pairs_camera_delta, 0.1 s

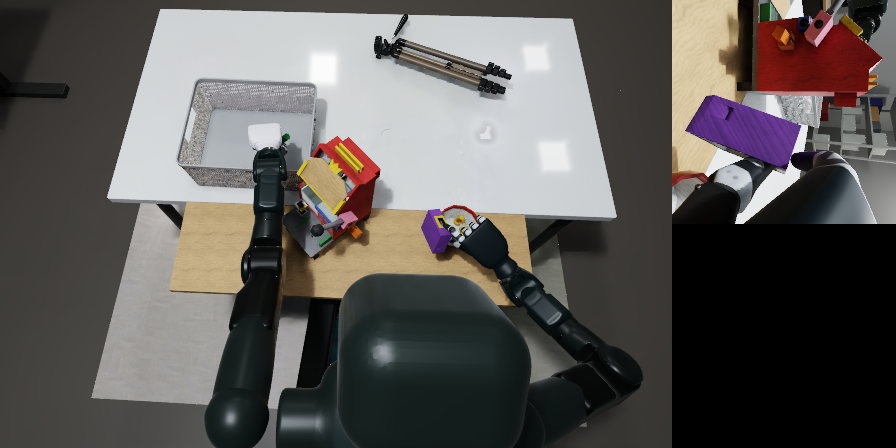R 261 8 1049, -79 -37 49, -23 -57 -79, 9, tips -32 67 212, -23 95 205, -28 67 143, -46 80 131, -69 90 130. L -152 -235 1215, 20 -16 97, -42 -91 -6, 17, tips 8 75 217, 2 113 213, 16 73 152, 34 84 140, 58 94 142. Camera 1137, -1 -39 -92

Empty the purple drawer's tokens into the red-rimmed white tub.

R: position x=-26 y=+13 z=-4 rotation rx=+2.0 ry=+3.4 rz=-4.6 grip=-9 thumb thumb_x=+0 thumb_y=+0 thumb_z=+0 index index_x=+0 index_y=+0 index_z=+0 | L: position x=-1 y=+3 z=+9 rotation rx=-0.1 ry=+0.7 rz=-0.5 grip=-17 thumb thumb_x=+0 thumb_y=+0 thumb_z=+0 index index_x=+0 index_y=+0 index_z=+0 little little_x=+0 little_y=+0 little_z=+0
